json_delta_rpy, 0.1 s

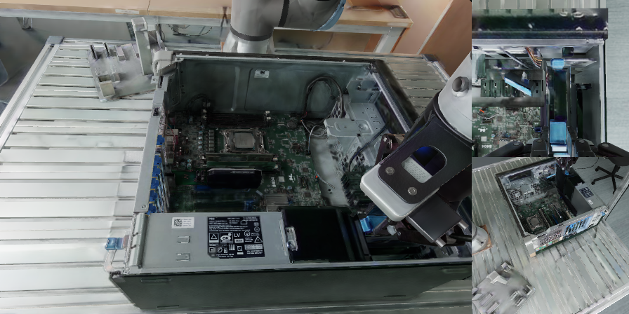R 599 96 178, 0 0 -100, 100 -1 0, 20. Camera 753 -122 494, -62 10 -78, 6 99 8

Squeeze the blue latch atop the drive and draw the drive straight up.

{"arm": {"position": {"x": 0.0, "y": 0.6, "z": 0.0}, "grip": 0.00}}
